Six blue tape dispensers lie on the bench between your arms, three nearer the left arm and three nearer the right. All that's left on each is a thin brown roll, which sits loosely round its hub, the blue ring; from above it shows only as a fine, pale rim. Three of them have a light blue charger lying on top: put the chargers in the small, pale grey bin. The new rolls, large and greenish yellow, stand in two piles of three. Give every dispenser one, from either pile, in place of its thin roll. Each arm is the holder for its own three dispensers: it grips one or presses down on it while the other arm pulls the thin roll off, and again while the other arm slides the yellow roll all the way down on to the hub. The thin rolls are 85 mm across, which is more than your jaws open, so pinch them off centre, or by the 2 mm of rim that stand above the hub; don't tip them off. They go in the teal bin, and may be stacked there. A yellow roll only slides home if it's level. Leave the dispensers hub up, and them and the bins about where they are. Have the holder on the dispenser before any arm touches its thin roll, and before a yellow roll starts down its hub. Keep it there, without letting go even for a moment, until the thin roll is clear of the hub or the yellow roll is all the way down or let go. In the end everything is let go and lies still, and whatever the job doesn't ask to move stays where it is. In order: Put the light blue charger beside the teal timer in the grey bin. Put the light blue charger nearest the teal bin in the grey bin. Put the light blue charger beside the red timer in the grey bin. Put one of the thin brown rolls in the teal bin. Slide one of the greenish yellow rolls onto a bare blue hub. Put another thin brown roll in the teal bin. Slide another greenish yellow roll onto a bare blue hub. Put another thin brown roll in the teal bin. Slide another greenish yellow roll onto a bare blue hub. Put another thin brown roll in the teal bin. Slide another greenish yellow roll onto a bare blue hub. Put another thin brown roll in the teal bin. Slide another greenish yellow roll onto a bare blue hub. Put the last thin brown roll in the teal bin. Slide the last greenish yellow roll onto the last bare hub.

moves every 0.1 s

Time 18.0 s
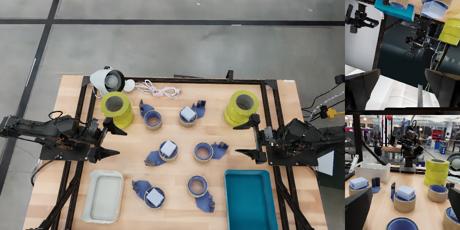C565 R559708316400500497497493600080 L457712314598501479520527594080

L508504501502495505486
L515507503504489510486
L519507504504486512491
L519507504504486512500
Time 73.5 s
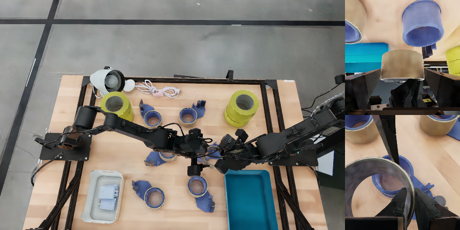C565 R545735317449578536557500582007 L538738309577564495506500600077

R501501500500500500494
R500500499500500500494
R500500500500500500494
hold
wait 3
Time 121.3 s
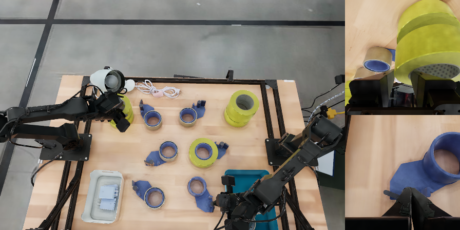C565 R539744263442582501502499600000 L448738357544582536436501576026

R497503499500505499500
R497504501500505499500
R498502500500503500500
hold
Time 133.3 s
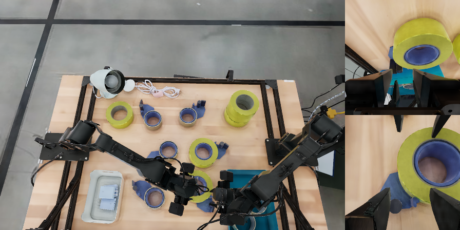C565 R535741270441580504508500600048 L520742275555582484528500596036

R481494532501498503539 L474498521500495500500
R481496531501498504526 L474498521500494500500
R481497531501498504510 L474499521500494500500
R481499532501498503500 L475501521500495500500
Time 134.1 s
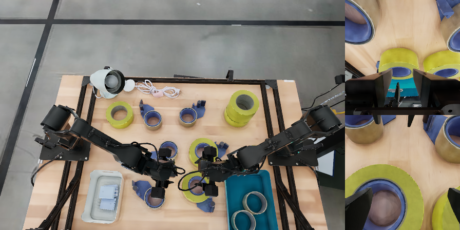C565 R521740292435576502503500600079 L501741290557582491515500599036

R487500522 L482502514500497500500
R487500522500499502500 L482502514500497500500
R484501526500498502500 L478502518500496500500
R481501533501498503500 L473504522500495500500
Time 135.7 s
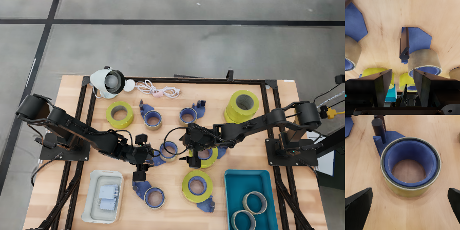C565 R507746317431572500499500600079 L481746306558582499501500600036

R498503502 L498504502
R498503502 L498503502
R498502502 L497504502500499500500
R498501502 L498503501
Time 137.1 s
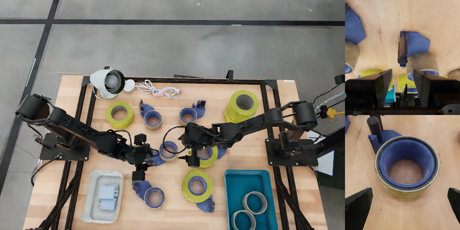C565 R506747319430572500499500600079 L480748307558582500499500600036

L501511500499499501500
L500514500
L500508500
L500506500
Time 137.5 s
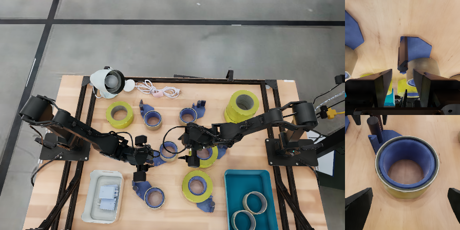C565 R506747319430572500499500600079 L480752307557582500499501600036

L499507500
L499507499
L499506500
L499506500
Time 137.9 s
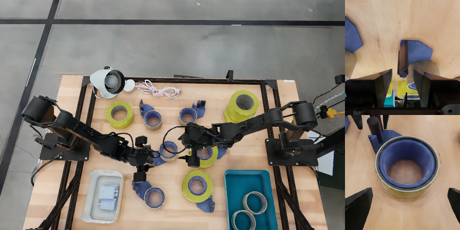C565 R506747319430572500499500600079 L480754307557582500499501600036

L500506500
L500506500
L499504500
L499502501
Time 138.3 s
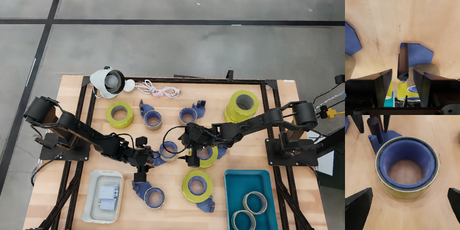C565 R506747319430572500499500600079 L480756307557582500499501600036

hold
L500501500500500500464
L500501500500501500464
L499500500500500500477
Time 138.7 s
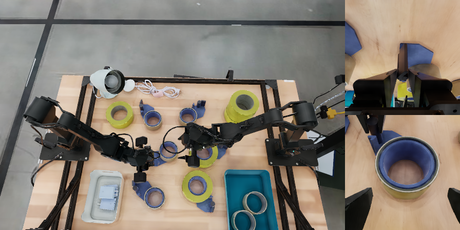C565 R506747319430572500499500600079 L480756307557582500499501600019

L499500500500500500482
L500500500500500500482
L500501500500500500482
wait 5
R494505500500499500500
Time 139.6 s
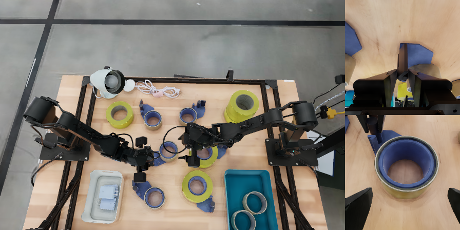C565 R506747319430572500499500600079 L480756307557582500499501600019

R488511499500498500500
R484514499
R484515500
R490509499
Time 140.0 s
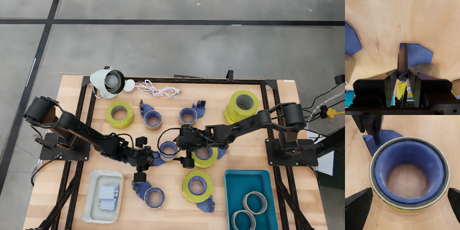C565 R501753318430572499497500600079 L480756307558582500499501600019

R496503499
hold
hold
R500501500500500500460
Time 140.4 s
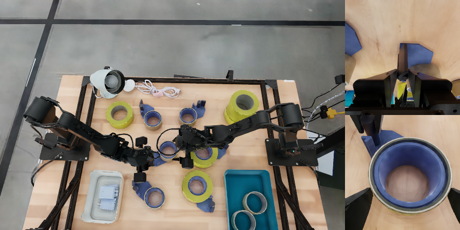C565 R500753318430572498497500600078 L480756307558582500499501600019

R500501501500500500460
R500501500500500500460
R500500500500500500460
R500499500500500500460
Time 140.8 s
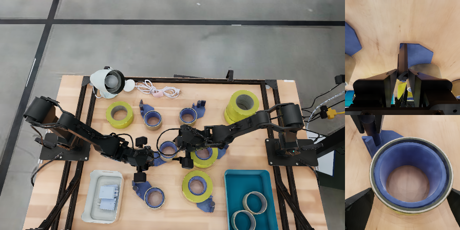C565 R500753318430572498497500600076 L480756307558582500499501600019

R501493499
R501485501
R499478500
R500477501
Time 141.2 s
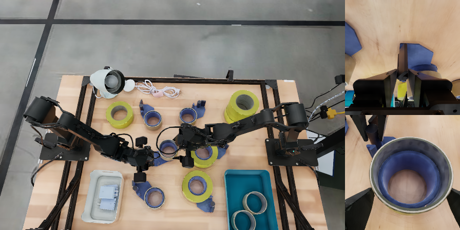C565 R500747318431572498497500600076 L480756307558582500499501600019

R500477500
R500477500
R500478500
R500479500
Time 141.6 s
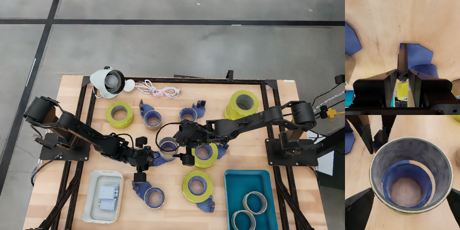C565 R500739318431572498497500600076 L480756307558582500499501600019

R500487500
R500495500
hold
hold
R508498491500496501490
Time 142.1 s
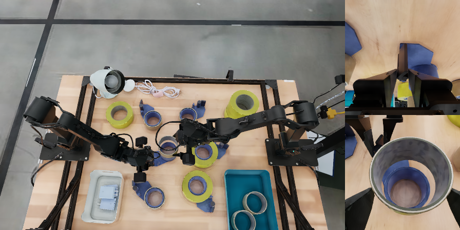C565 R501737318430572498497500600076 L480756307558582500499501600019

R517497483500492501490
R524496476500490500490
R526493475500489500490
R525492476501489500490
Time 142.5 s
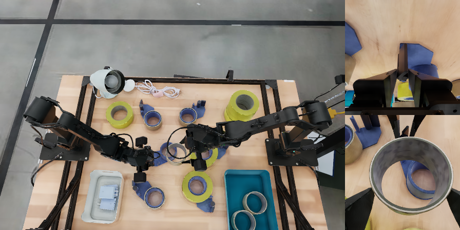C565 R510734309431571488483500599076 L480756307558582500499501600019

R524490476501489500490
R526490476500489500490
R525490477500490500490
R525489476500489500490
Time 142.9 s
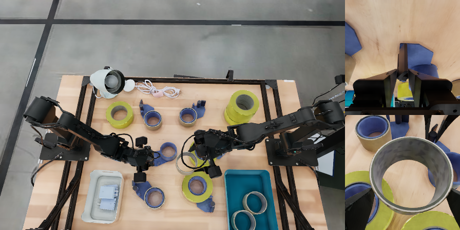C565 R520730299434572478469499595076 L480756307558582500499501600019

R526489476500489500490
R525489477500489500490
R525490477500489500490
R525489476500489500490
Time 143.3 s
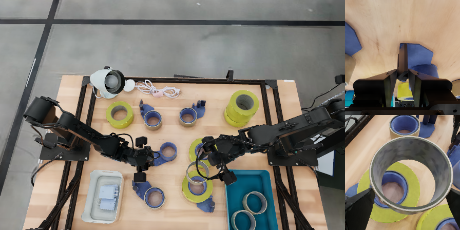C565 R531726289438571468454500589075 L480756307558582500499501600019

R525489476500489500490
R525489476500489500490
R526490476500489500490
R525490477500490501490
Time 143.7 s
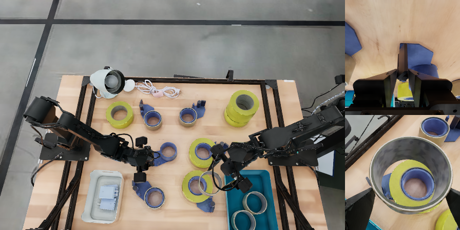C565 R541721279443571459441500581074 L480756307558582500499501600019

R526492476500489501490
R526493475500489500490
R525493476500489500490
R526494475500489500490
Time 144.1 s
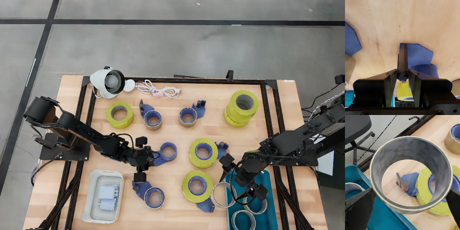C565 R552719270450571451430499571074 L480756307558582500499501600019

R527497476500489500490
R526497476500489500490
R526502477500490500490
R526506475500489500490
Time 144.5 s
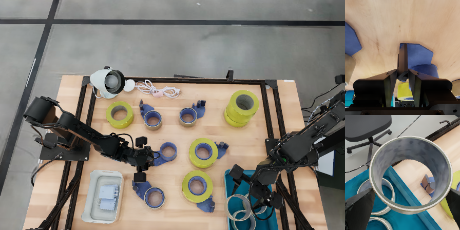C565 R563719260458571443419499559074 L480756307558582500499501600019

R525508476500490500490
R521516480500489500490
R518525483500489500490
R515526486500490500490
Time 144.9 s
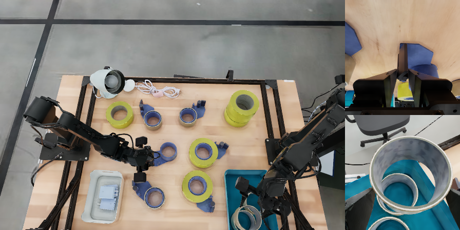C565 R572726252467571438411500546074 L480756307558582500499501600019

R510524490500492501490
R504522495500494500490
R502520498500494500490
R501515498500495500490
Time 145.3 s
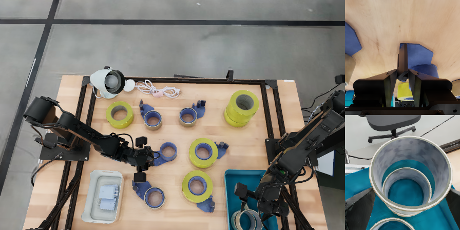C565 R574734250473571435408500538074 L480756307558582500499501600019

R501510499500497501490
R500508499
R500508500
R499507500
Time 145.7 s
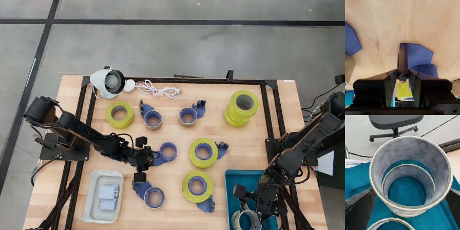C565 R575738250474571435407499537074 L480756307558582500499501600019

R499507501
R500506500
R500505500
R499504500
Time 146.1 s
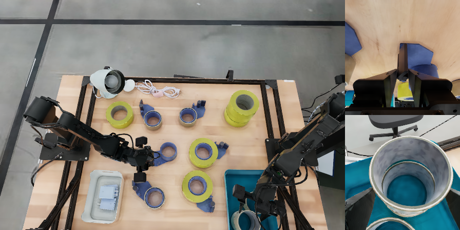C565 R574740250474571435407499537074 L480756307558582500499501600019

R500504500
R500503500
hold
hold
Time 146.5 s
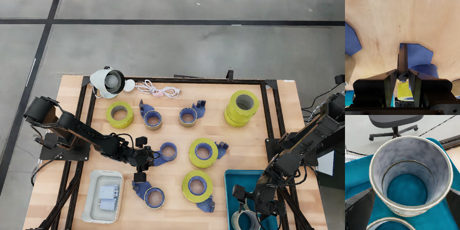C565 R575741250474571435407499537074 L480756307558582500499501600019

hold
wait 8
R499499500500500500514
R500500500500500500507
R500500500500500500506
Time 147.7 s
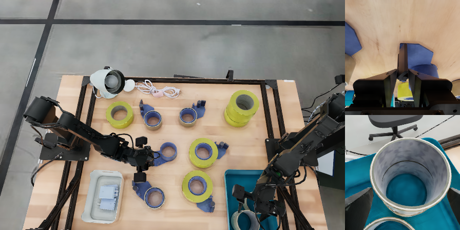C565 R574741250473571435407499537079 L480756307558582500499501600019

hold
hold
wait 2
R502490504
R504481508
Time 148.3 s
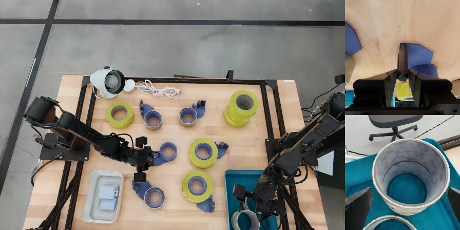C565 R575739251473571435407499537079 L480756307558582500499501600019

R505471513500503500500
R505466516500505500500
R505471524500511499469
R505478530501516499469
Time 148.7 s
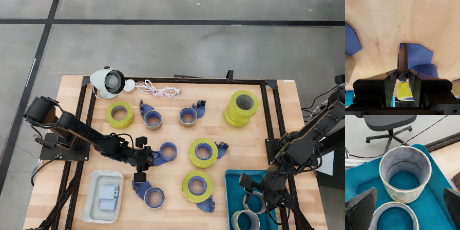C565 R577727259468571438411499546062 L480756307558582500499501600019

R503488522501512499478
R502492524500512499495
R503494531500514499500
R502495525500512499500
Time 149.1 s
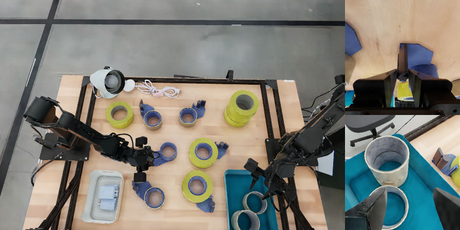C565 R577724269457573446421500562049 L480756307558582500499501600019

R503497525501512499500
R503496531501515499500
R502497526501512499500
R502498527500512499500
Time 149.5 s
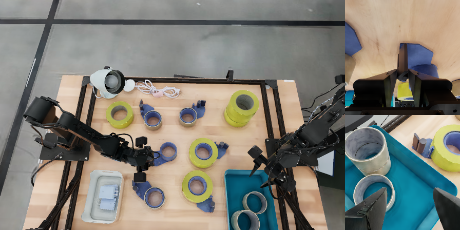C565 R577722280450574455433499574049 L480756307558582500499501600019

R503497532500514499500
R502499526501512499500
R502498526501512499500
R502498532501515499500
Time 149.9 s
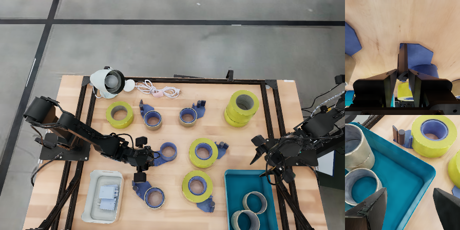C565 R578722291444575465447499585049 L480756307558582500499501600019

R502499527501513499500
R502499526501512499500
R502497532500514499500
R502498527500512499500
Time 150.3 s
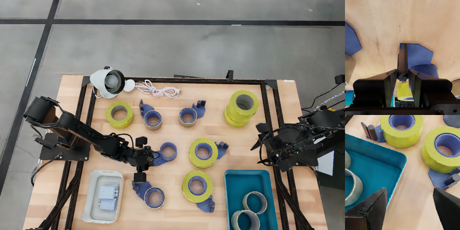C565 R578721304439576477464499593049 L480756307558582500499501600019

R503498525500512499500
R503498531500514499500
R502498527500512499500
R502497526500511499500
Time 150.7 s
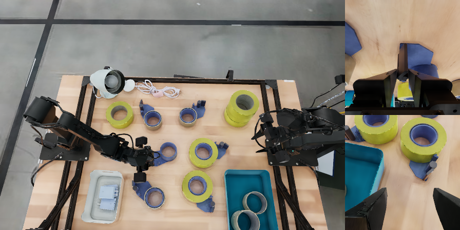C565 R579720314437577487480500598049 L480756307558582500499501600019

R503497532501514499500
R503498526501512499500
R503498526500512499500
R503497532500515500500
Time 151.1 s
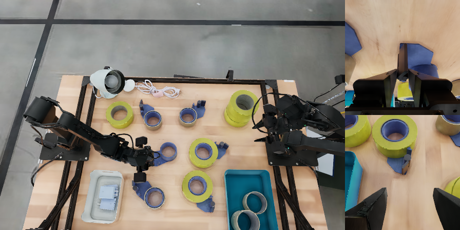C565 R580719326437578500499500600049 L480756307558582500499501600019

R503497527500512500500
R503497526500511500500
R503496532500514500500
R503497526501512499500
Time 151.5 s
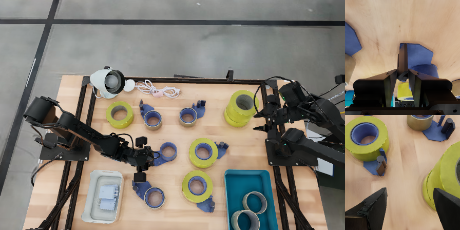C565 R581718338438578511517499599049 L480756307558582500499501600019

R503497526501512499500
R503497533500515500500
R503497527500512500500
R503497526500512500500
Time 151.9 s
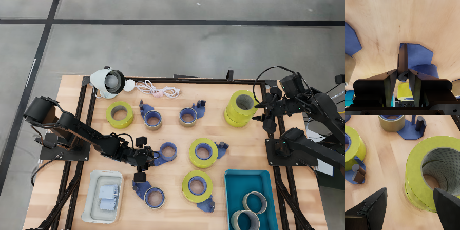C565 R582718349442579521533499594049 L480756307558582500499501600019

R504497532500515499500
R503498527501512500500
R503500526500512499500
R503501530499514499500
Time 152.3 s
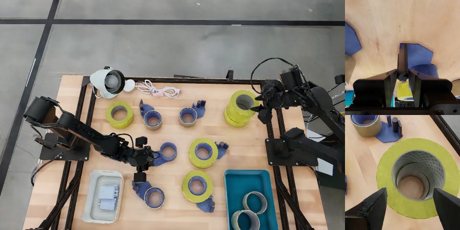C565 R583718361448580530549499587049 L480756307558582500499501600019

R503499526499512500500
R503501522499510500500
R503503520500509500500
R503503520500509499500
